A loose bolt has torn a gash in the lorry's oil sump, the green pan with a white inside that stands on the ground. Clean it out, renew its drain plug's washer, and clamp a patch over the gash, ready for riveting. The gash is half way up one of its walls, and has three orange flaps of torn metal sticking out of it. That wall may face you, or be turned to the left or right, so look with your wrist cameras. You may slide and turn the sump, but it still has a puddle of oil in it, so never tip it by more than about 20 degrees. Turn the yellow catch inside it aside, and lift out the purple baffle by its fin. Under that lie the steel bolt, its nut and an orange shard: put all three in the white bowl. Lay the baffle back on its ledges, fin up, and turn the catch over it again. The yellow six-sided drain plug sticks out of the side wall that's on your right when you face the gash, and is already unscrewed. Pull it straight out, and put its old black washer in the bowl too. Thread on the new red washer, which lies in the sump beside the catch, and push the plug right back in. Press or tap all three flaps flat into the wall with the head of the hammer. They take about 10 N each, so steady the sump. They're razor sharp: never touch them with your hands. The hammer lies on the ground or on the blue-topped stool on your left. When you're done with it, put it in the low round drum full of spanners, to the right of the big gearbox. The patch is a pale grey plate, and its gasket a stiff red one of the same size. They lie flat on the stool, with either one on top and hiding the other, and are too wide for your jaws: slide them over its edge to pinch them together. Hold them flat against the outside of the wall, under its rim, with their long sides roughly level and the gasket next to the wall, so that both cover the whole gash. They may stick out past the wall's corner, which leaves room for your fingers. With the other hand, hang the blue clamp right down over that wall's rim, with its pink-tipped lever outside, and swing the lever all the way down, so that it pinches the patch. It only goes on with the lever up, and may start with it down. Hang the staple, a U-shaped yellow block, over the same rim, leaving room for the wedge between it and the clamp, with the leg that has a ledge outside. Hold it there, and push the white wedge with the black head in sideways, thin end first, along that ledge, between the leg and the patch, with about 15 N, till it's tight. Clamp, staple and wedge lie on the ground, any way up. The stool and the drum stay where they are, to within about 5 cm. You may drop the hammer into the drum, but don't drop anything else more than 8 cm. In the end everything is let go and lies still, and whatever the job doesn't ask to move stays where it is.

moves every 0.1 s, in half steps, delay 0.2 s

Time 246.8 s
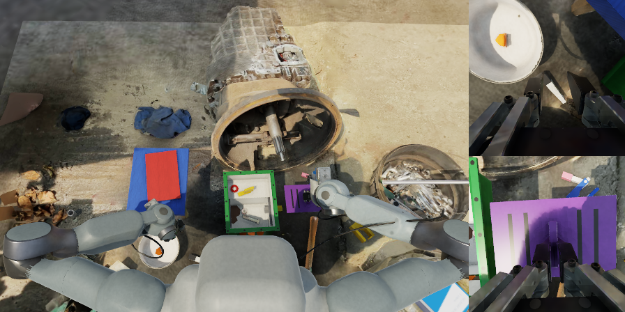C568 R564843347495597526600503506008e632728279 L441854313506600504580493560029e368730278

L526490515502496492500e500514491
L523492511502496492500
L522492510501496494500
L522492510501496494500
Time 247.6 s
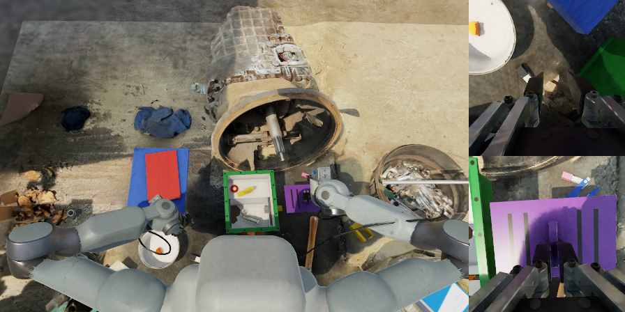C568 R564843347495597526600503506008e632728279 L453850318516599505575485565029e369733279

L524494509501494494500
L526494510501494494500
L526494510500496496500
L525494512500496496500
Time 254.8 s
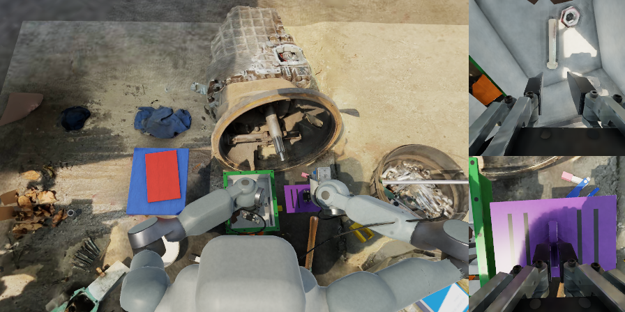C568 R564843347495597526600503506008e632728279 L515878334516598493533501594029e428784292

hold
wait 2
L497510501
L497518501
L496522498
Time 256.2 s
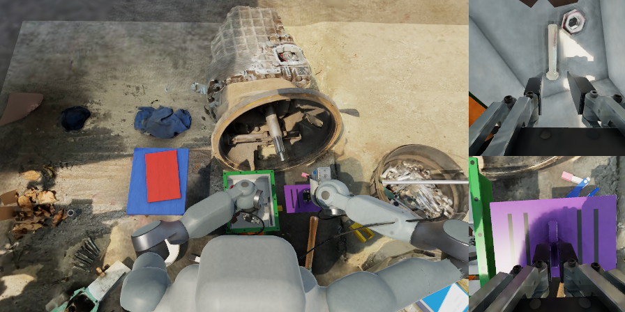C568 R564843347495597526600503506008e632728279 L515885334516598493533501594029e431786290

L497510501
L497510501
L498510499
L498510499
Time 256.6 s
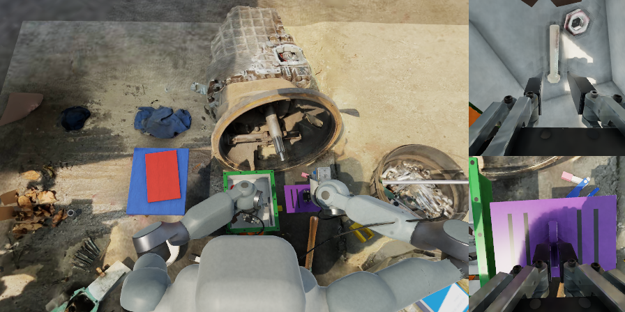C568 R564843347495597526600503506008e632728279 L515887334516598493533501594029e432787289

L500510500
L497512501
L498510499
L498506499
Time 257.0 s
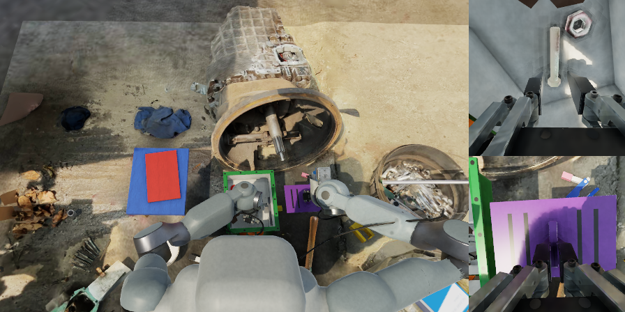C568 R564843347495597526600503506008e632728279 L515889334516598493533501594029e432787289

hold
hold
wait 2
L500500500500500500471
L500500500500500500471
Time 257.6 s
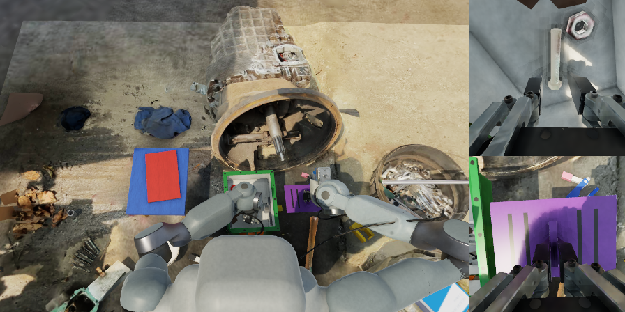C568 R564843347495597526600503506008e632728279 L514890334516598493533501594029e432787289

L500500500500500500482
L500500500500500500488
L500500500500500500488
L500500500500500500488
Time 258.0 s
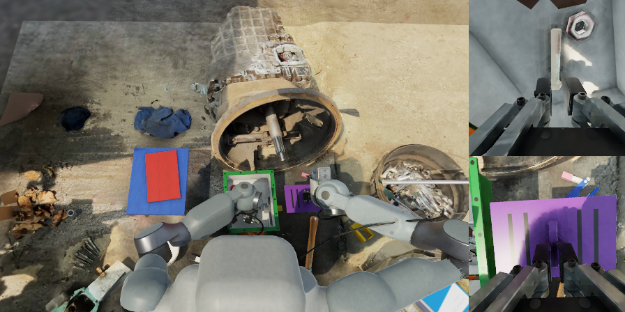C568 R564843347495597526600503506008e632728279 L514890334516598493533501594013e431787289

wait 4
L502454501
L504406502
L510378511
L511376510
L508378506
L506378505e478472532
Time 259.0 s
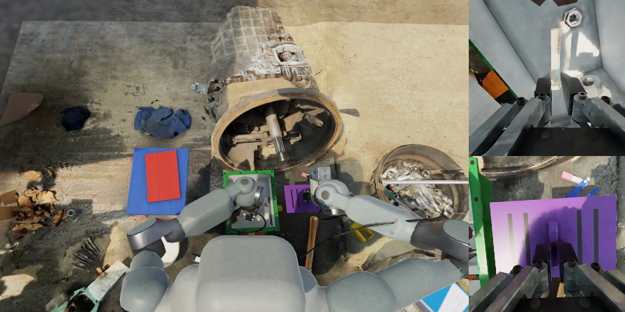C568 R564843347495597526600503506008e632728279 L515869333516598492532503595013e426783293

L477394502504506500490e458466527
L448408497504510500490
L446448496504508502490
L469476496504506502490
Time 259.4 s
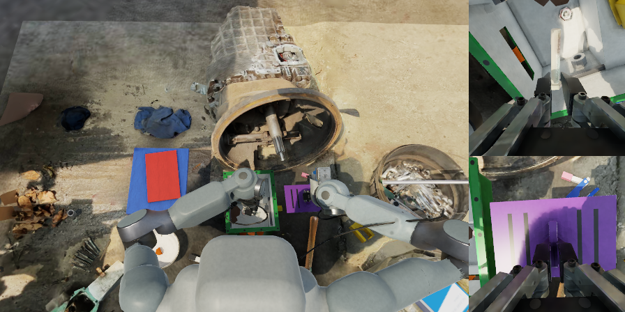C568 R564843347495597526600503506008e632728279 L509848333515599493535502594013e419777298

L472492493e470474512
L470494497501504503490e467470513
L467494500503506504490
L471494495504506502490
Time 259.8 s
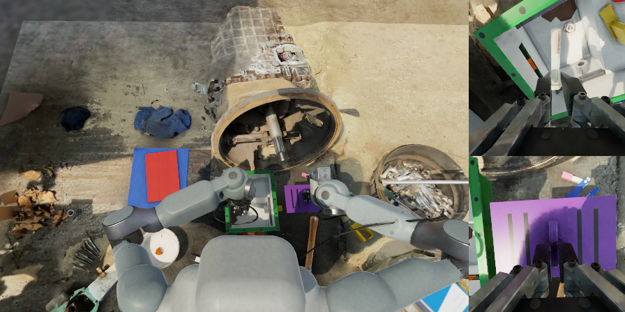C568 R564843347495597526600503506008e632728279 L502845332513599493539501592013e411772299

L471496495
L472496493501504503490
L472498493e474478503
L472498493501504503490e473476505
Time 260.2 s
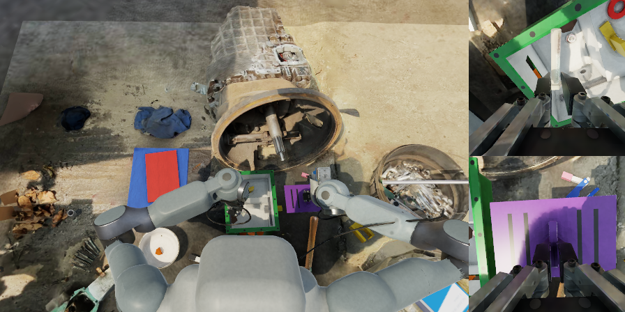C568 R564843347495597526600503506008e632728279 L497844331512599494541500591013e406770298

L468498498
L470498492501504503490
L470498492
L471498491501504503490
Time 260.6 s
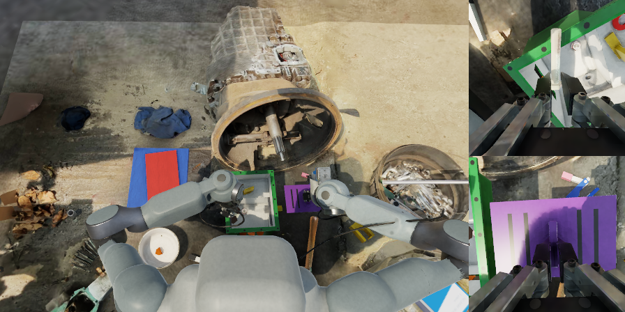C568 R564843347495597526600503506008e632728279 L491844330510599495543500590013e401767298

L469500492499504502490
L471500491499504502490
L471502491498502504490
L474502490
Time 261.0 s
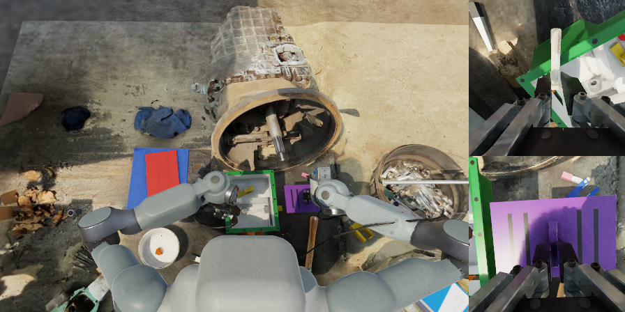C568 R564843347495597526600503506008e632728279 L485844328508599494545501589013e397765296

L470504488498502504490
L471504486e481482498
L473504487498502504490e481482498
L469504492
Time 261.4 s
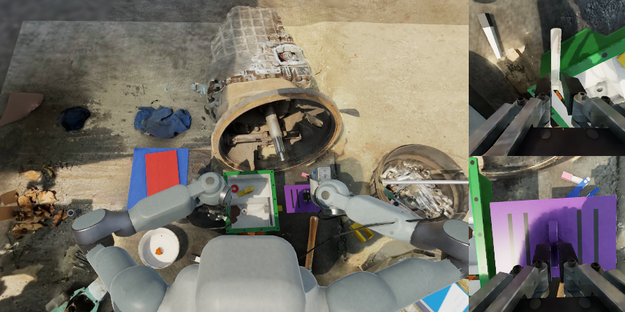C568 R564843347495597526600503506008e632728279 L480845326507600493546503589013e394763294

L471502491500502504490
L472504489
L475506488496500505490
L471510486496498505490
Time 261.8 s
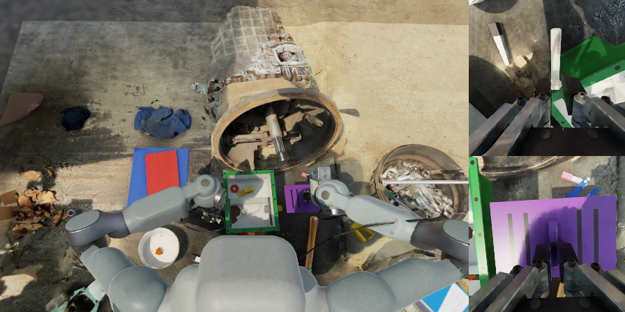C568 R564843347495597526600503506008e632728279 L475846325504600493547504588013e390760293

L474512485496498505490
L473512483496500505490
L475510483496500505490
L470512483495498506490
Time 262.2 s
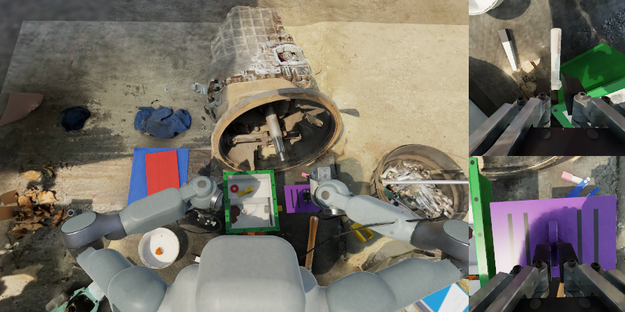C568 R564843347495597526600503506008e632728279 L469848322501599490546509588013e388759291

L472512484495498506490
L472512484496498505490
L472510484497498505490
L472510484
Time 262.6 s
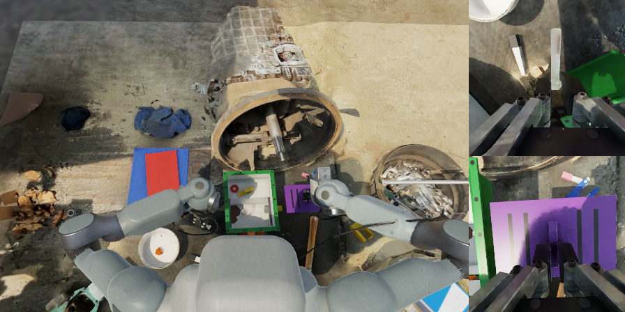C568 R564843347495597526600503506008e632728279 L464850319498599487545513589013e387759289

L475510483498500504490
L473512483496500505490e488488497
L475512483496500505490e490488497
L471510491497498505490
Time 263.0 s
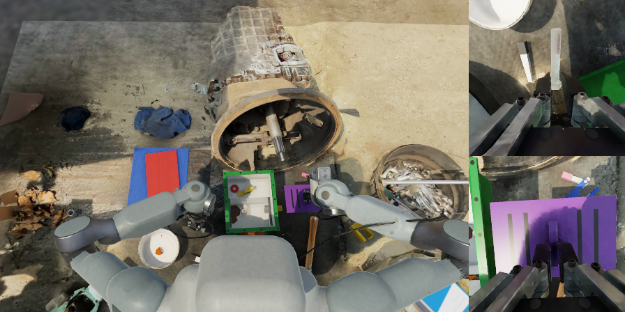C568 R564843347495597526600503506008e632728279 L460852316495599485544515588013e385758288

L472508489
L473510487498498504490
L473510483500500504490
L474508485
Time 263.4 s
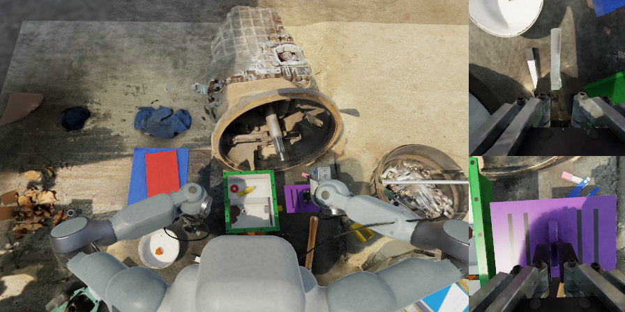C568 R564843347495597526600503506008e632728279 L455854314493598484542517589013e383756286

L472508484500502504490
L474508485
L475508483500500504490
L472508484
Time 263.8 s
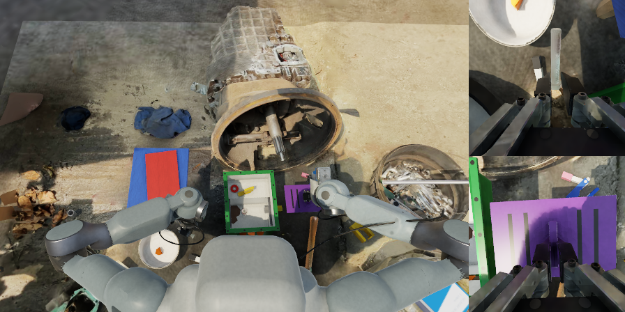C568 R564843347495597526600503506008e632728279 L449856312490598485543518589013e380754283

L472508484501502503490
L471506486
L474506485501502503490
L473506487503502504490
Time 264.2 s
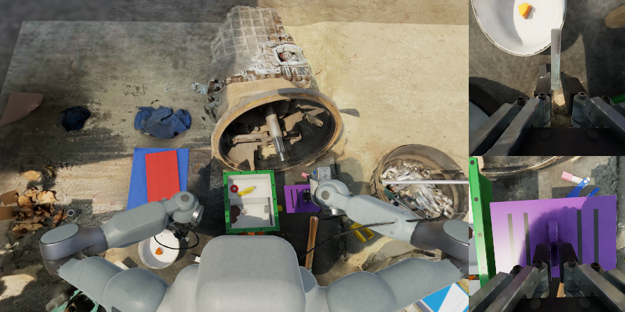C568 R564843347495597526600503506008e632728279 L444857309488598486543518588013e378753281

L472506484503502504490
L472504484503502504490
L472504484503504504490
L474506485
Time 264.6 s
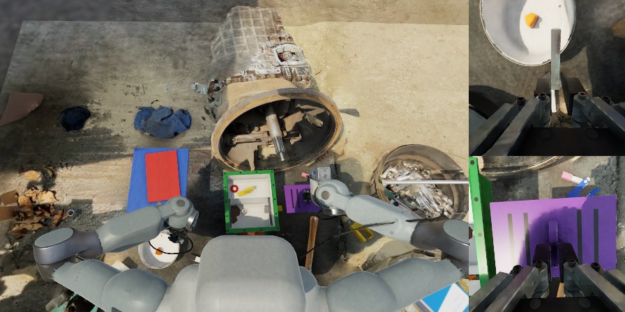C568 R564843347495597526600503506008e632728279 L438859307485598489544517588013e375750277

L472506484504502502490
L471504486504502502490
L473506483503504504490
L475508488503504504490
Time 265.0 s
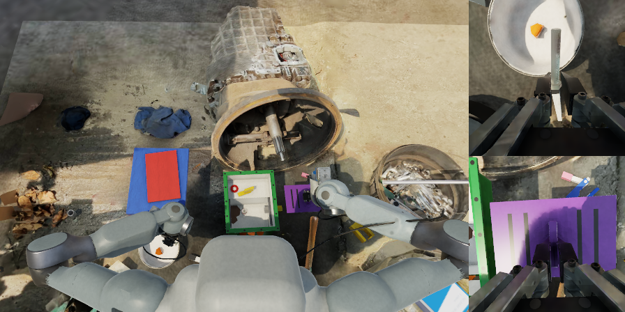C568 R564843347495597526600503506008e632728279 L432860305484598492546515588013e372748274

L474510485504502502490
L470508488504502502490
L472508484503504504490
L476508486
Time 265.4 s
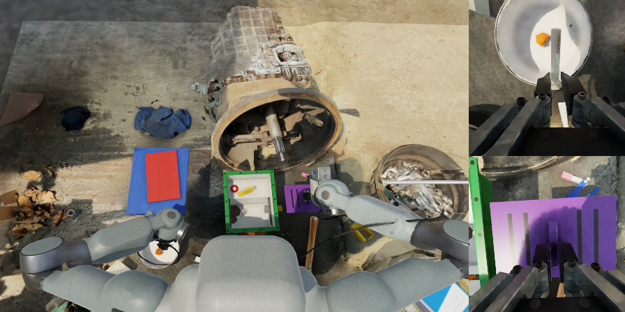C568 R564843347495597526600503506008e632728279 L428862303482598495547513587013e370745271

L475510483504502502490
L473508487504502502490
L480516486
L486522493501502503490e502512483
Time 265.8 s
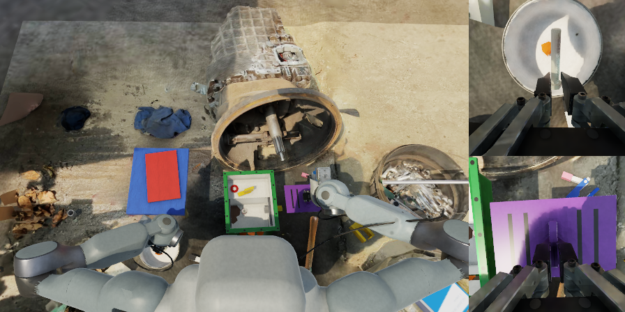C568 R564843347495597526600503506008e632728279 L423863301481598498548511587013e369744268

L486528493e503518484
L491528491
L489528495502502501490
L488528497
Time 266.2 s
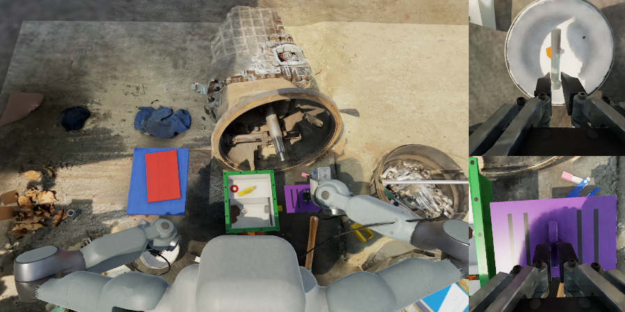C568 R564843347495597526600503506008e632728279 L421868300480598499549511586013e369745265

L487528489
L487524494501500503490
L494522495e506518487
L497522496e506520487
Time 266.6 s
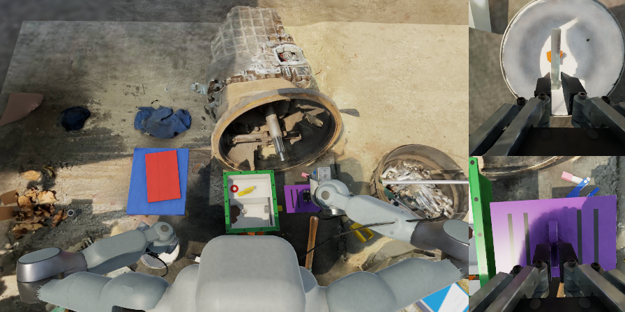C568 R564843347495597526600503506008e632728279 L418874300479598500550510586013e370747265

L497522496
L496518500
L498516499
L498516499
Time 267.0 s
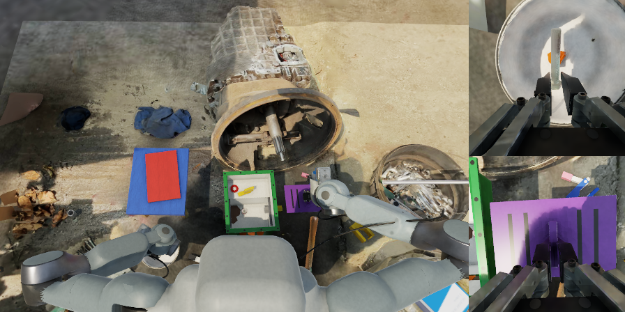C568 R564843347495597526600503506008e632728279 L418878300479598500550510586013e371750264

L499514497
L497512496
L496512498
L498512499e504512487
